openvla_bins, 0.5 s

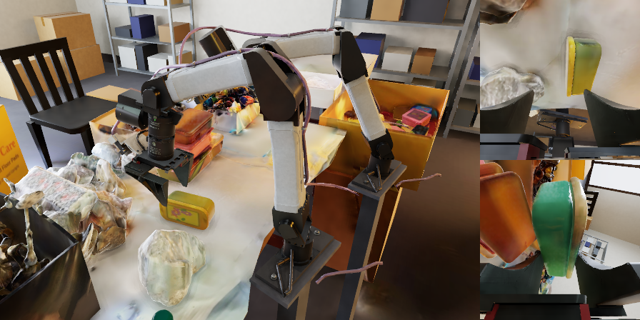R -151 -219 1013, -80 23 56, -45 -85 -29, 49. L -160 73 807, -15 83 53, 38 -44 81, 86. Camera 589, 0 -86 -51

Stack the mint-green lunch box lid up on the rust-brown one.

127 130 129 128 128 128 19 128 128 128 128 128 128 254
